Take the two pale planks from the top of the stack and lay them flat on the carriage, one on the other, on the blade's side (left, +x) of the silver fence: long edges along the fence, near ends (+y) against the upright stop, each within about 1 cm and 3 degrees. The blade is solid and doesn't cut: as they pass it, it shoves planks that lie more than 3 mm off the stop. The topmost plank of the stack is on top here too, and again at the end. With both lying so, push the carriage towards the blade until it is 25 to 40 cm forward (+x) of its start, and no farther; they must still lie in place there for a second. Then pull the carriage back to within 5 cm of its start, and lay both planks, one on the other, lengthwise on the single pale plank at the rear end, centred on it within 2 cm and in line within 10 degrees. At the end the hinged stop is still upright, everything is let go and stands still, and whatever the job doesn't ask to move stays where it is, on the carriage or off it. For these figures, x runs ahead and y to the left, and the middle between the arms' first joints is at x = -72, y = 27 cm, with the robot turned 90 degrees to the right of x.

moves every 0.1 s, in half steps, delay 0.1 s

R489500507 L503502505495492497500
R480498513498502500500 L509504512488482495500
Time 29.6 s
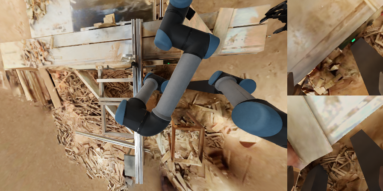C602 R648661328498600500577501436085 L521659325500600502574501433085

R460498524497504503500 L519510528481460482500
R444496534495506505500 L530516540475440471500
R422496545491508506500 L540522556473420455500
R406496555488510509500 L547526569472404443500
R388494566486510511500 L553528578476394434500
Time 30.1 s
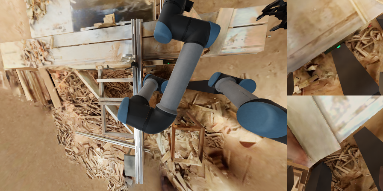C602 R644660331497600499576501435085 L524660329509599495584490447085

R375494573484512512500 L555528586481388428500
R366494577483512514500 L556528588490386424500
R359494581483514514500 L554528588497386425500
R357494581481514515500 L550528583505392427500
R355494584481514517500 L547528577513398431500
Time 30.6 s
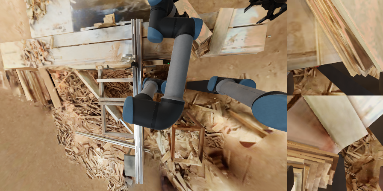C602 R624659343490599492571501430085 L533664343548587506587451506085

R355494584481514517500 L542540566516414437500
R355494584483514516500 L538552555519428442500
R361494580483514516500 L533566544523444447500
R366494575485512514500 L531576536523454451500
R380496567487512513500 L527592527524466455500
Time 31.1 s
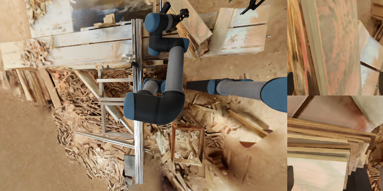C602 R603658356481597484566501425085 L539671354564567539558425533085

R393496560488510511500 L527604520525476457500
R413498547490508511500 L521602511522486464500
R429498539492506508500 L518596506520494471500
R451500526493504506500 L512570499514498480500
R469502516495502503500 L507548496507500488500
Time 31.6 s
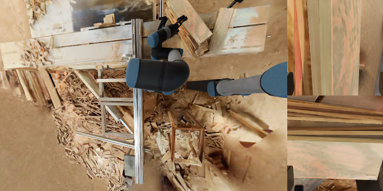C602 R588657365474595480562501422085 L543684358570547554537412528085

R483502506 L503528495504500493500
R490502502 L501516496
R496502499 L501510496
R498502499 L499508496
R498504499 L499506496
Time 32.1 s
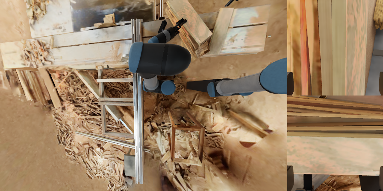C602 R585657367473594479561500421085 L544689358572542556534409525085

L500504498
hold
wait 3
R496516507503500497500 L506500507
R491530514506500492500 L511500512
R475572535516500482500 L519500518
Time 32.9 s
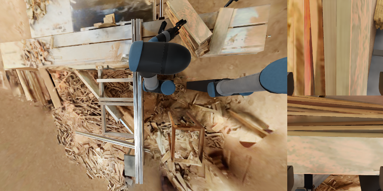C602 R585657367473594479561500421085 L544689358572542556533409526085

R463608554522502472500 L526500523
R450646574530502460500 L531500526
R440674586536502454500 L534500529
R445678573532502460500 L534502529
R451676555527500467500 L533502527
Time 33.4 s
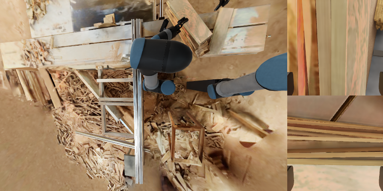C602 R579674375488599490561500421085 L547690361572542556533409526085

R455644525518500479500 L525500521
R457614500511500487500 L518500514
R455574482504500493500 L512498509
R452546472 L507498504
R453524468 L507498503
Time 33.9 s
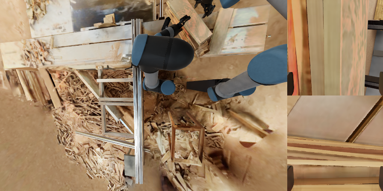C602 R572694379499600499561500421085 L550690363572542556533409526085

R453512468 L505498503
R467506475494500510500 L504492501500502500490
R480502484486500520500 L502486501500500500490
R490502492478500530500 L500478500500500500473
R500500498472500537500 L500470498500500500473
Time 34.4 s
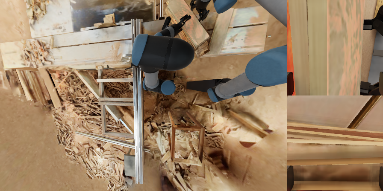C602 R566696375497600497561500421085 L550690364572542555533409526081

R502498501470500538500 L497468497500500500464
R505494505472500537500 L497466497500500500466
R506494507477500532500 L498472499500500500460
R508494508481500525500 L498478499502500500462
R516480515491500514500 L498484499502500500460
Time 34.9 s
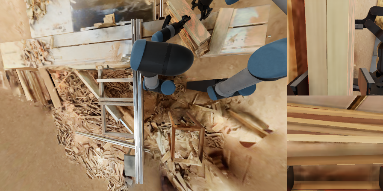C602 R566696375479596483561499421085 L550686363572543555534410527043

R525468521499500504500 L498488499502500500460
R546436536508500490500 L493476496502500500466
R565408550516500480500 L486462491502500500467
R568400552517500477500 L480450486502500500467
R565404550518500479500 L477442483500500500467
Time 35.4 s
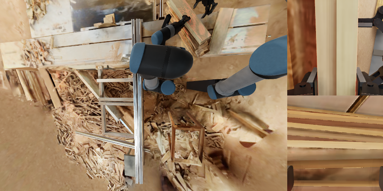C602 R571691378478596482561499421085 L550684363572543555534409526032

R550428536515500484500 L480452486
R532450523510500489500 L485464489
R520468514507500494500 L490478494
R512480507 L493486497
R507486504 L496490499
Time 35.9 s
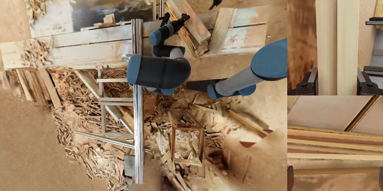C602 R577682383486598488561499421085 L548678361572543555534410527032

R505488503 L498492499
R505490503 L498494500
R502494501 L498496500
hold
hold
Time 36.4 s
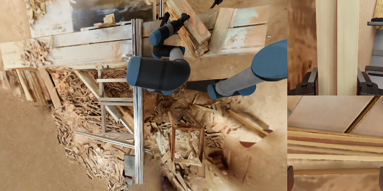C602 R578680384487599489561500421085 L547677361572543555534410526032

hold
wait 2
R515506494498508499500 L486494503497506505490
R533508490495514495500 L470488505494510510490
R578518475487530489500 L442480508490518517490
R616524462480544484500 L418474511485526522490
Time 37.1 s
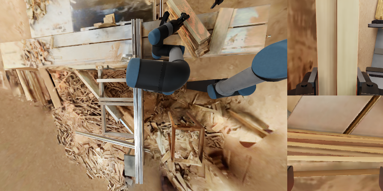C602 R580680383487599489559499419085 L546676362572544553536410526032

R664534445471562480500 L390474512485530524490
R696540433464574478500 L367476511485534524490
R719544426458582479500 L340482509487536522490
R732546420454588480500 L320488505490538517490
R737548417451590483500 L297498503493540514490
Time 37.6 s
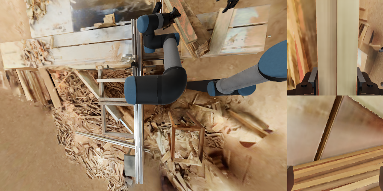C602 R604685376491597478530482407085 L529674364572557538551418526032

R739548415448590488500 L281506503494540510490
R738546413447590494500 L268512501496542507490
R736546413446590498500 L259518499496542507490
R736546413448590504500 L255520498497542505490
R735548416447590509500 L253524497497542505490
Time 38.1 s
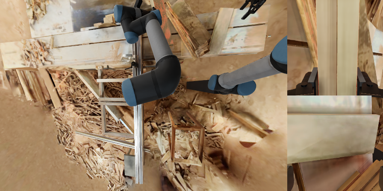C602 R640692364482590459485457411085 L496675366574564521561423516032

R735548416448588516500 L255528496497538503490
R735550418449588520500 L256534494498534500490
R733548418453588526500 L258540494499528494490
R734548420456588531500 L261546491498524492490
R734548422459588534500 L265554488499518486490
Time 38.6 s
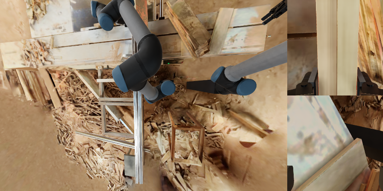C602 R673698354458577452456436437085 L462678366575565508565424505032

R734550422462588540500 L269560487498512484490
R725564426465586545500 L277568485499508480490
R715578429469584552500 L282576484498504476490
R683606438473576560500 L317600482497502472490
R654628447476570565500 L349624480499502469490
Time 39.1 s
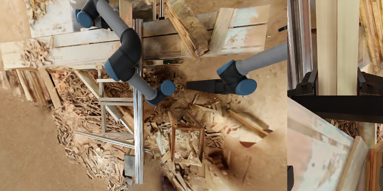C602 R711707342422554468451416478085 L424686365581559502559419500032

R610648460481558566500 L405642481498500467490
R574662472485548567500 L451656483498500467490
R539666483489536564500 L489658486499500469490
R514666490492528562500 L511658487499500471490
R501644494494522553500 L520640491499500478490
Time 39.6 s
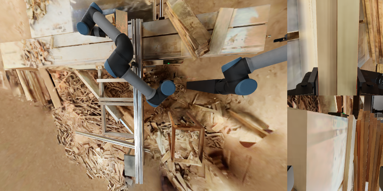C602 R727728336403522490478402497085 L410706363589546502546411500032

R493622497496516544500 L525622492498500482490
R493584497497510530500 L523600493497500488490
R494554499498506519500 L519582495498500492490
R496532499498504511500 L518560496497500503514
R496518499499502506500 L514542497497500513511
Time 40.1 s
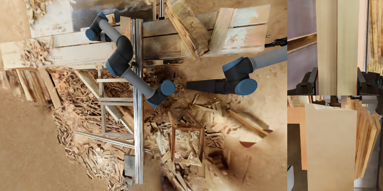C602 R727744336400502498498400500085 L412722362592539502539408500032

R498510499 L514530499496500528525
R498506499 L512518499497500538525
R498504500 L512514499498502546536
L512510499497502550527
L510510500498502552523
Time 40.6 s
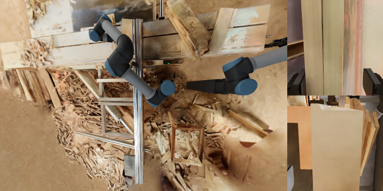C602 R727745336400500499500400500085 L413727362586552502552414501056

L508510500498500552521
L506512499499500549514
L504516499499500548512
L504516499498500544509
L504516499499500539507
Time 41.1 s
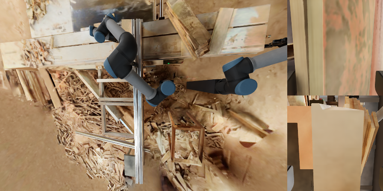C602 R727745336400499499501400500085 L413729362569572501572431501079

L516510500498500533500
L527506500499500529500
L537502500498500525500
L545500500497500523500
L539500499498502517500
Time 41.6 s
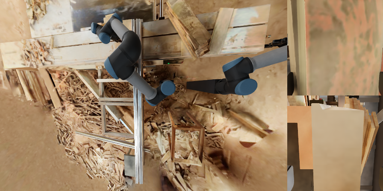C602 R727745336400499499501400500085 L415730362555583502583445501085

L529500499498502511500
L520502497499502506500
L514502499
L510502498
L508502498
